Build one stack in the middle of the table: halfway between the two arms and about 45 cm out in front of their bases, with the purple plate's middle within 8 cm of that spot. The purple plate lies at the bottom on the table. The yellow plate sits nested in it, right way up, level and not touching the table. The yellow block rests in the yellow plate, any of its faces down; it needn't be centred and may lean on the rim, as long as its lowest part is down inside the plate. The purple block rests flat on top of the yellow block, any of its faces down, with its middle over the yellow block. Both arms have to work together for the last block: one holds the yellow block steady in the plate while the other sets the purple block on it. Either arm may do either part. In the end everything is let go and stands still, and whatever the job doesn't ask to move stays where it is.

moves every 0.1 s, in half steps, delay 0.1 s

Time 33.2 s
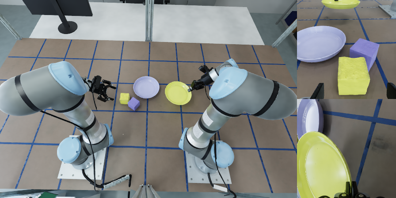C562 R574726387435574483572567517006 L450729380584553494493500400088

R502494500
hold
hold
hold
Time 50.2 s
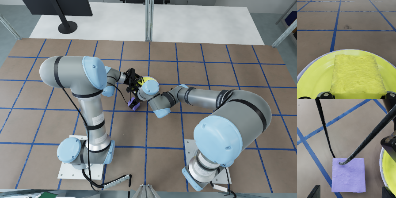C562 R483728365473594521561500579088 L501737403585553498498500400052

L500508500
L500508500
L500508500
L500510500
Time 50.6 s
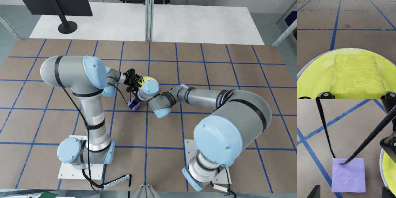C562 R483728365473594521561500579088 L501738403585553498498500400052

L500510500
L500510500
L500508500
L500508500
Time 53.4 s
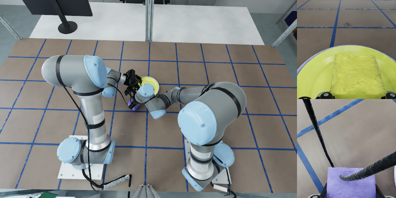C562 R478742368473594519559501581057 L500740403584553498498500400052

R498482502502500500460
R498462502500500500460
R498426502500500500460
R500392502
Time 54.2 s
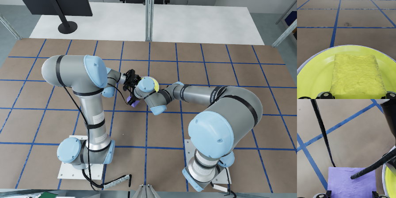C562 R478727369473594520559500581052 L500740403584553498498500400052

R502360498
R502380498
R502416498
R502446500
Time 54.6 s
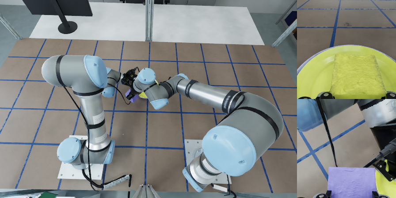C562 R478710369473594520559500581052 L500740403584553498498500400052

R502468500
R500482500
R500490500
R500492500
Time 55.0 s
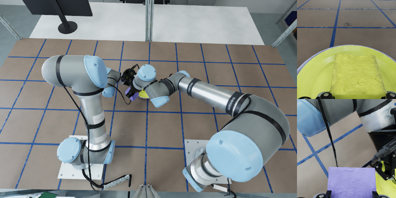C562 R478705369473594520559500581052 L500740403584553498498500400052

R500496500
hold
hold
hold
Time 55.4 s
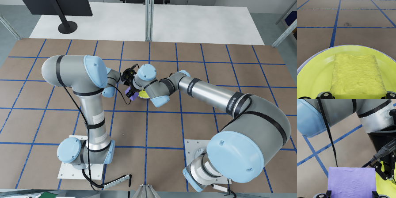C562 R478704369473594520559500581052 L500740403584553498498500400052

hold
R502502504500498500490
R507502514500492498490
R513502529498484498490
R522502549498476496490
R533504569498466494490
R544502584498458494490
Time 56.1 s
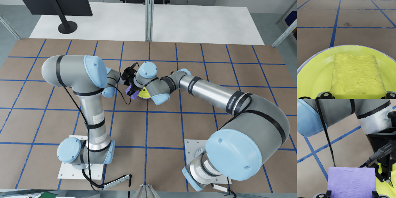C562 R479704372472594518555500584052 L500740403584553498498500400052

R552502598498452494490
R561500605496446496490
R569498609496444498490
R573496611498444502490
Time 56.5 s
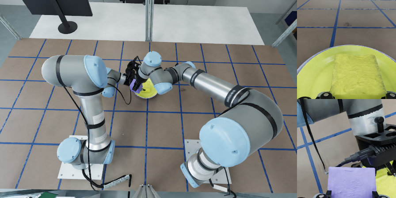C562 R485704382472595512538500593052 L500740403584553498498500400052

R575494607498446504490
R575494599500450506490
R568494587500456506490
R559494571500464506490
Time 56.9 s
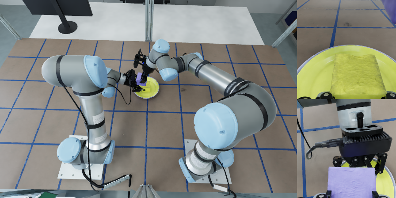C562 R494703395469595505516500599052 L500740403584553498498500400052

R544496552500474506490
R530498535500484504490
R517500519500490502490
R511502512
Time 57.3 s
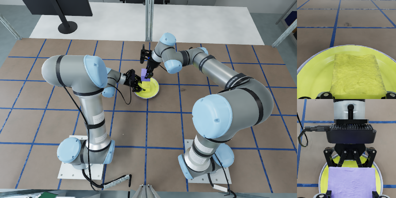C562 R499702402466594501504500600052 L500740403584553498498500400052

R504504506
R502504504
R502504502
hold
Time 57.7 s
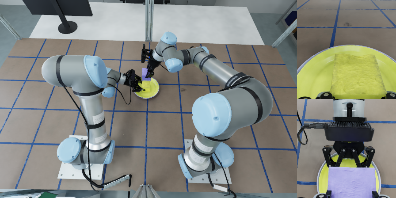C562 R500702403466594500502500600052 L500740403584553498498500400052

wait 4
R500510498
R500522498
R500532498
R500540498
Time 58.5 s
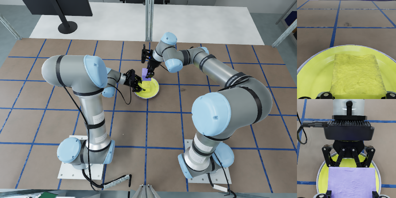C562 R500703403466594500502500600052 L500740403584553498498500400052

R500544500
R500546500
R500548500
R500548500
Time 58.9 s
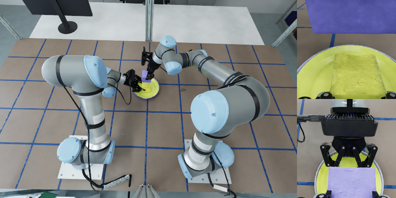C562 R500708403466594500502500600052 L500740403584553498498500400052

R500548500
R500548500
R500548500
R500548500
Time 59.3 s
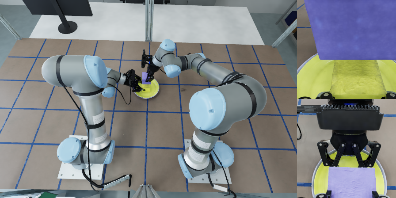C562 R500714403466594500502500600052 L500740403584553498498500400052

R500548500
R500546500
R500542500
R500536500
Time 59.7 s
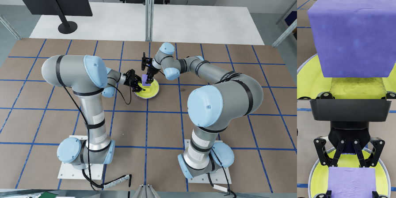C562 R500720403466594500502500600052 L500740403584553498498500400052

R500526500
R502516500
R502508500500500500537
R502504500500500500537
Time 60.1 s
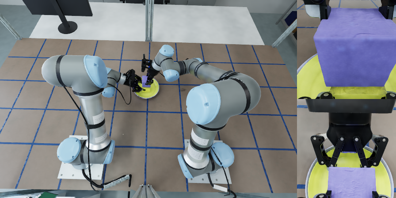C562 R500723403466594500502500600052 L500740403584553498498500400052

R502500500500500500537
R502500498500500500537
R502498498500500500534
R502496500500500500519
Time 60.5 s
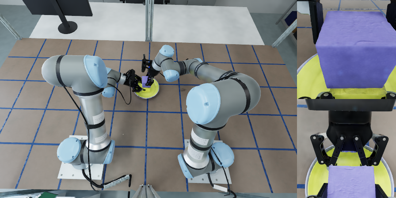C562 R500723403466594500502500600077 L500740403584553498498500400052

R502484500
R504472500
R504472500
R504462502 L500500500500500500536
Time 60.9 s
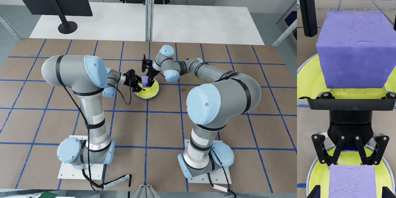C562 R501723403466594500502501600088 L500740403584553498498500400052

R504458502 L500500500500500500536
R504464502 L500500500500500500536
R504460502 L498498500500500500536
R504458502 L498498500500500500527
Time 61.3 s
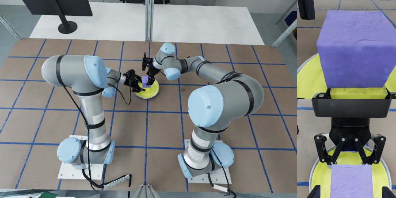C562 R501719403466594500502501600088 L500740403584553498498500400068

R504464502 L498498500500500500512
R504460502
R504458502 L496496500
R502464502 L498496500
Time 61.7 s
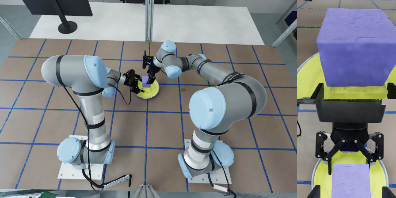C562 R502715403466594500502501600088 L500740403584553498498500400088

R504460502 L490488500
R504458502 L482480499
R504460502 L476472499
R504462500 L470466499
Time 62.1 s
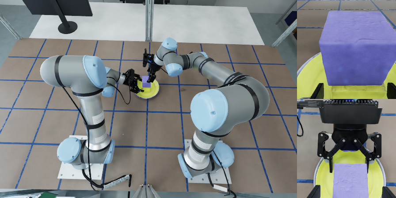C562 R502711403466594500502501600088 L499739403584554498498500400088

R504466500 L468464499
R502470500 L468464499
R502474502 L470466499
R502478502 L478474499
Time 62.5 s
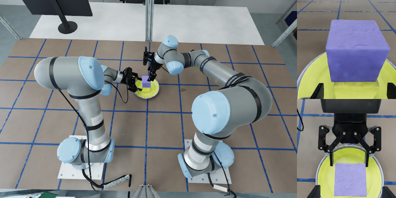C562 R503707403466594500502501600088 L495734403584553498498500400088

R502480502 L480476499
R502482502 L482478499
R500482500 L482478499
R500482500 L482478499
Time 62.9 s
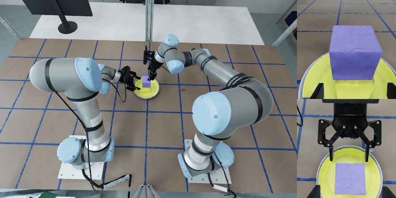C562 R503705403466594500502501600088 L493731403584553498498500400088

R500482500 L482480499
R500484502 L484480499
R500484502 L484482501
R500486502 L486484501
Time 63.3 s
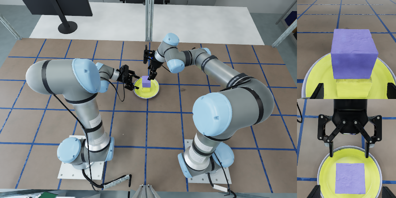C562 R503704403466594500502501600088 L490729403584553498498500400088

R500486502 L488486501
R500488500 L490488500
R500488500 L490488500
R502478500 L484480501
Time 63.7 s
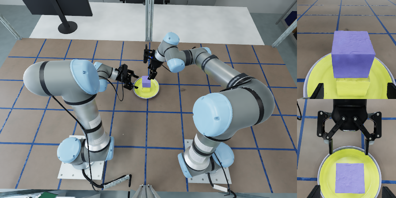C562 R503703403466594500502501600088 L489727403584553498498500400088

R504468502 L478472503
R504470502 L480476503
R502474502 L484482503
R502482502 L490488502
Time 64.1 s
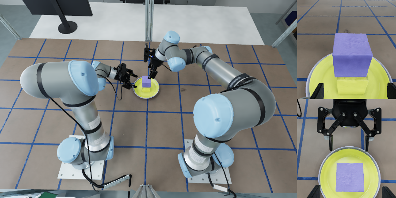C562 R504701403466594500502501600088 L487725403584553498498500400088

R500488500 L496494502
R500492500 L498496502
R500492500
R500494500
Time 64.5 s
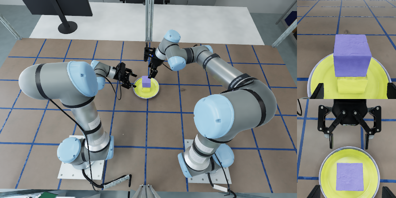C562 R504699403466594500502501600088 L486724403584553498498500400088

R500496500
hold
hold
hold
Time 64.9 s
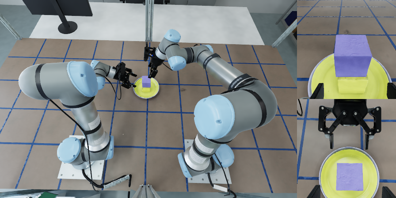C562 R504699403466594500502500600088 L486723404584553498498500400088

hold
hold
hold
hold
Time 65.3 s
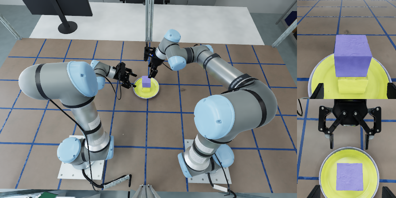C562 R504698403466594500502500600088 L486723404584553498498500400088

hold
hold
hold
hold
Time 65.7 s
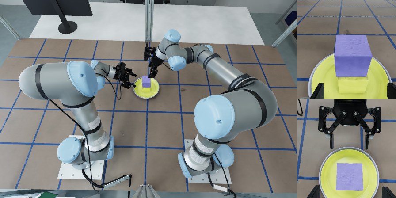C562 R504698403466594500502500600088 L486723404584554498498500400088

hold
hold
hold
hold
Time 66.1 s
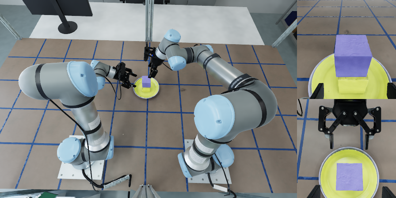C562 R504698403466594500502500600088 L486723404584554498498500400088

done
